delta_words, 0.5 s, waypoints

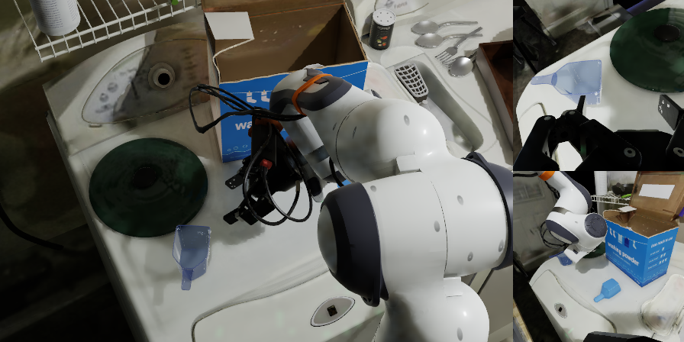R -56 1093 690, -76 64 -13, 1 21 98, 87. Camera 1193, 0 82 57, 100 0 0

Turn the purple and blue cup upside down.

R left 14 up 8 near 26 tipaway 1 cw 3 tipright 3
